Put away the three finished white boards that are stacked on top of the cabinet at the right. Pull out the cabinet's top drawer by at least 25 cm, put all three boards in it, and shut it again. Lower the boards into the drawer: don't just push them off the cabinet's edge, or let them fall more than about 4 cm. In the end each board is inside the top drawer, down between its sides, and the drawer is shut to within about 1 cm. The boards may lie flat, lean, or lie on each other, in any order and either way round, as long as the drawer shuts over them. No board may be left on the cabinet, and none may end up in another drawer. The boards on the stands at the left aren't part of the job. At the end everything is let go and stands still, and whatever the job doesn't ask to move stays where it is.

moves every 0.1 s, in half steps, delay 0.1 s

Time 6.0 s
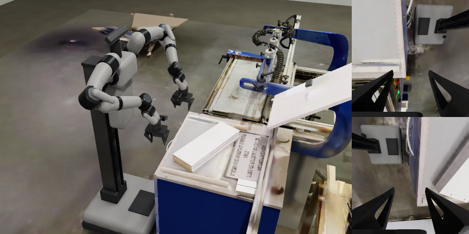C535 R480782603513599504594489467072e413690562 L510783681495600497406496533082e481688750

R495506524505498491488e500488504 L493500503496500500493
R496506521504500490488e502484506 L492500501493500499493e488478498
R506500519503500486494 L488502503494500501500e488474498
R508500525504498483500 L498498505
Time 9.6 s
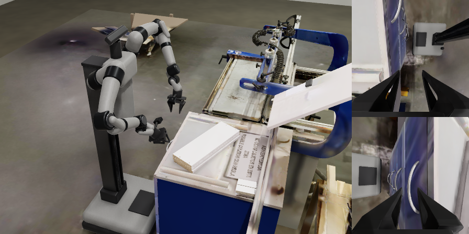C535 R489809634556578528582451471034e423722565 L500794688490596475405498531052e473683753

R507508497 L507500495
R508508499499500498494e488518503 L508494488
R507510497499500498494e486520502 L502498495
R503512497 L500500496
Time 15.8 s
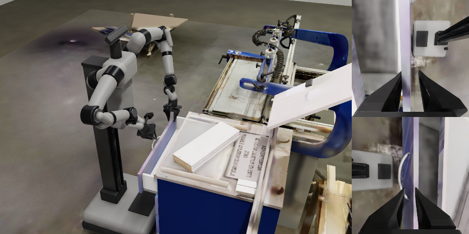C535 R472799631543586528589466470023e411710561 L493811690493596472405503532035e478692751

R513480475498502505500 L459502515
R506482473499502507500 L456502514502498506500
R504480479501502506500 L457502516502498506500
R506488478e507462501 L462502514
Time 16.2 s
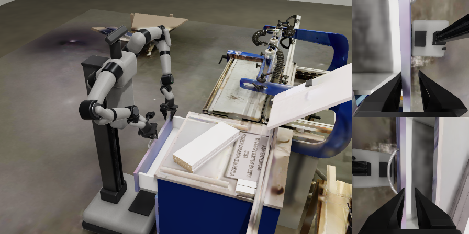C535 R474796626540588526590468469023e411703561 L488811691493596472405502532035e476691752

R506488482500500504495e512462503 L462502514502500506495
R512486477499500503495 L459502515502500504495
R517480478499500503500 L453502518
R510484476501502506500 L451502517501498508500
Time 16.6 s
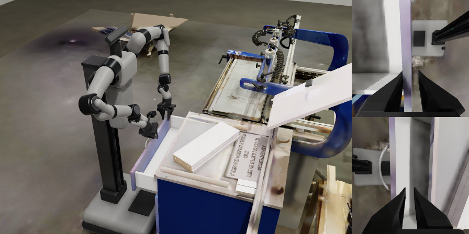C535 R475793622537589525591471470018e411696562 L483810693493596472406503533031e475690753

R507484475501502506500 L453504518502498506500
R508482479500502504500e503464507 L455504517
R508484479501502506500e506462508 L451502518503498507500
R515484479 L451502518503498507500
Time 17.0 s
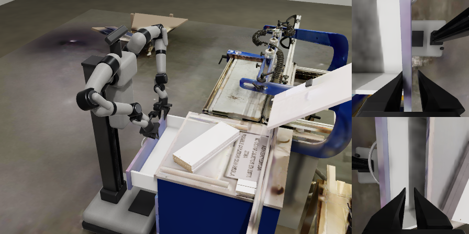C535 R476790619534591525591475468018e410691562 L478810695493596472406503533031e473690754

R516482480499500503495 L453504518502498506500
R509484481501500506495 L455504517502498506500
R510484476 L453502518502500506500
R511484476500502504500 L450502519503500507500
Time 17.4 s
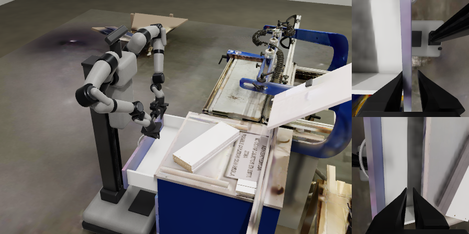C535 R478787616532591525592476470013e410687563 L473811696494596471406504533031e471689754

R508486473501502506500e501472508 L450502519503498507500
R511486474500502504500e502470510 L451504518502498506500
R513484475498502505500 L453502518502498506500
R512484486 L453502518503498507500e479502513
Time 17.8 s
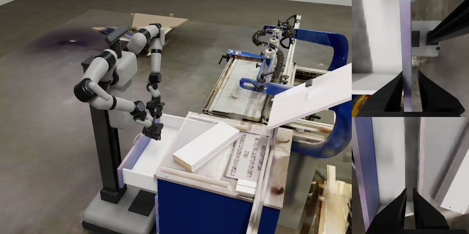C535 R480784610528593523593480468013e409682565 L467811698494596471406504533031e469689755

R515486485502500504500 L451502518503498507500e479502513
R516490480502502504500 L446502521504498509500
R518490475500502504500 L446502521503498507500
R515488479501502506500 L450502519503498507500
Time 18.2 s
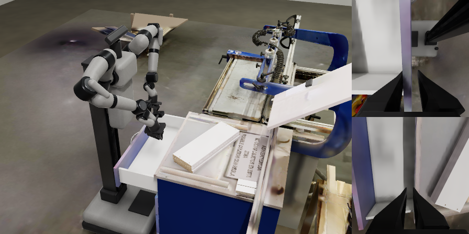C535 R483782606526594523593482468013e409681565 L461811701493596472406503533031e467689757

R517488480 L453502518503498507500
R517490480502502504500 L455502517502498506500
R516490480502502506500e510488504 L453502518502498506500
R516490482502502506500e511488506 L451502518503498507500
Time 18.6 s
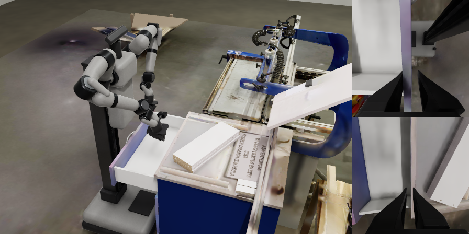C535 R486779601523595522593485467013e410679565 L456811702493596471406503533031e466689757

R522492484501502502495 L451502518503500507500
R521498487502506504495 L453502518502500506500
R523498484503506503500 L454502520502498506500
R522500484503506503500 L452502520503498507500e486502508
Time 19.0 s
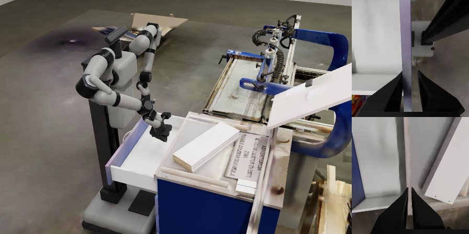C535 R490778598523595522592486464007e412679565 L451811704494595471406504533031e465689758

R519504483503508503500 L450502521503500507500e487502510
R521502487503506503500 L444500522504498509500
R522502484504506505500 L444500522504496509500
R517502488503506503500 L457500516505498507500
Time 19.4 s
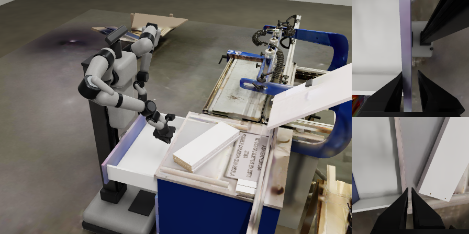C535 R494778594523595522591488460007e414680565 L445811706493595471405503532031e464690759

R518504490503506503500 L469500513505500507500
R519506490502506504500 L476500510
R523506484502506504500 L476500510
R523506488503506503500 L472500512
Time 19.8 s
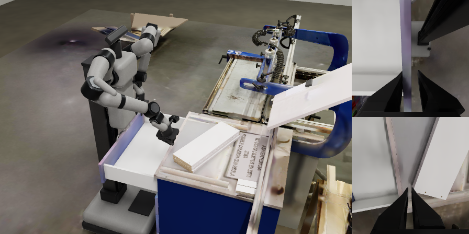C535 R498779591523595521589488457007e417681565 L443811707493596471406503533031e464690759

R523508488503508503500 L469500513
R523506488503508503500 L469500513502500506500
R522508486504506505500 L471500513
R516506491502504504500 L475500513
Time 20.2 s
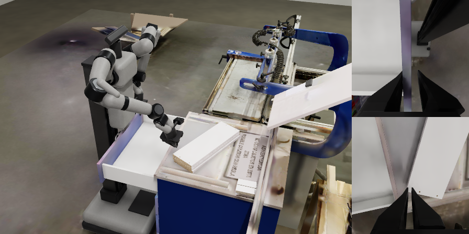C535 R503779587522595521588490453007e420683564 L440811707493596471406503533031e464690759

R517506493503506503500 L481496510504498505506
R520506491503506503500 L484492509504498505506
R526506485503506503500 L487490505
R522506486504508505500 L492490506
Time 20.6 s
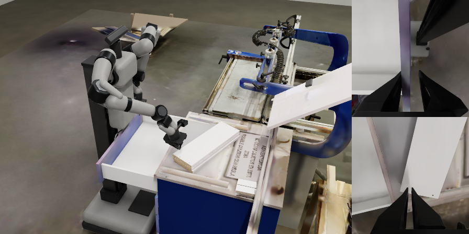C535 R508780584522595521586491449007e424685564 L439810708492596472405502532036e463689759

R521508489504508505500 L493488503
R523508488503506503500 L493488503
R523508488503506503500 L494488501
R517506493503506503500 L494490501
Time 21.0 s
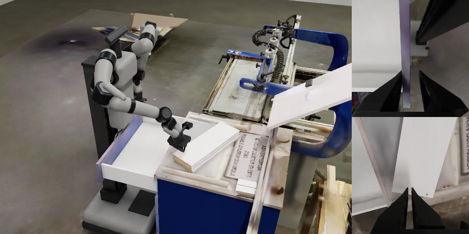C535 R513781580522595521584493446007e427687564 L439808709492596473405501532036e461686759

R517506495503506503500 L496484500
R520506491503506503500 L497476499
R523506488503506503500 L499472498
R523506488504506505500 L502474499
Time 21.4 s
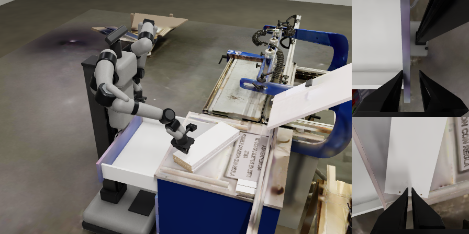C535 R517782578521596520582494442007e431689564 L439804708491596473405500532036e458681758

R523508488504508505500 L504474500e486466493
R523506488503508503500 L504474500e490466491
R522508491503506503500 L489474505
R517506495503506503500 L485482506502498506500
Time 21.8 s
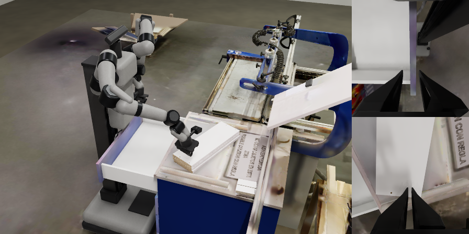C535 R521782574521596520579496439007e434691565 L441800708491596473405500532036e454675757

R516506496503504503500 L507482497
R518506492503504503500 L516480491
R519506490503506501500 L522478491
R520506491503506501500 L523480492
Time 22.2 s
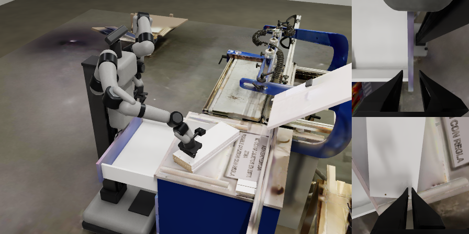C535 R525783572521596521577497436007e437693566 L442796707490596472405500532036e451671756

R519506490503506503500 L524480494
R519506488502504504500 L523480492
R519506490501504502500 L525480492
R518506492503506501500 L523480492e462480492
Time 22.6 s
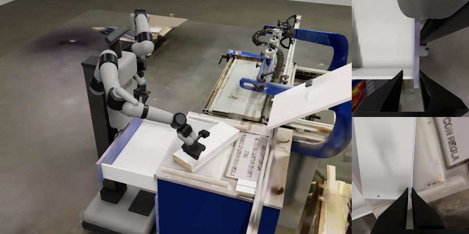C535 R529783570521596520575498434007e440695567 L447793705490596472405500532036e447666754

R513506495503504503492 L525484492500500500488e462488497
R509506496502502504492 L525488487500498500488
R508506499 L527490486502498499494
R509504501503502501500 L522490486
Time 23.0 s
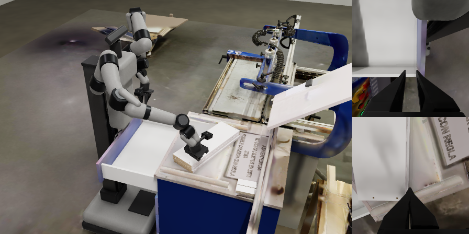C535 R531784568520596520574499433000e443696568 L452790704491596474405500532024e441665754

R507504497 L526488480
R508504494503504501500 L527488482
R509504496 L524490481
R508504499 L523490484
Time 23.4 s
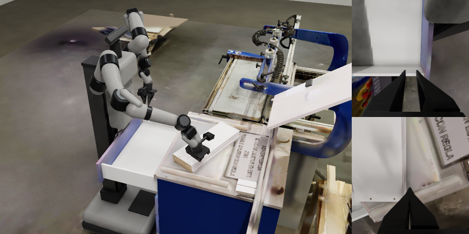C535 R533784567520596520573499431000e444697568 L458789702492596474405501532024e438666755

R504504500 L523490482500500500493
R502504504 L523492482501500497493
R502502504 L522492480
R502502504 L522492480
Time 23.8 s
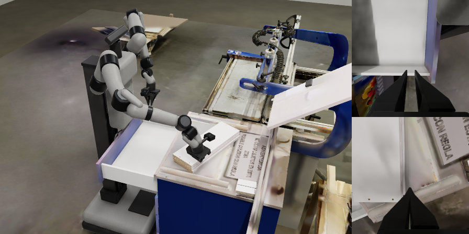C535 R533784567520596520572500431000e445697569 L462787699493596474405502532017e439668756

R502502504 L523492482
L524492481
L523492482
L521492482
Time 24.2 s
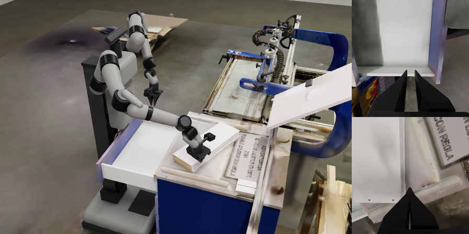C535 R533785567520596521572500431000e445697569 L468786695493596474405502532017e443671758

L521492482500500500493
L521492482500500500493
L523492482
L520492481
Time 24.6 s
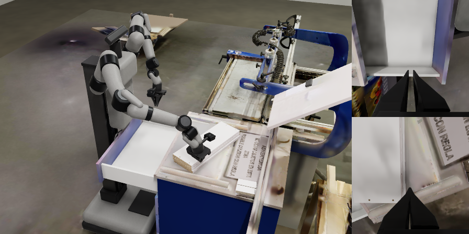C535 R533785567520596521572500431000e445697569 L473785693495596474405503532009e447672758

L518494481501500502500
L518494481
L520492481
L516494482501500502500
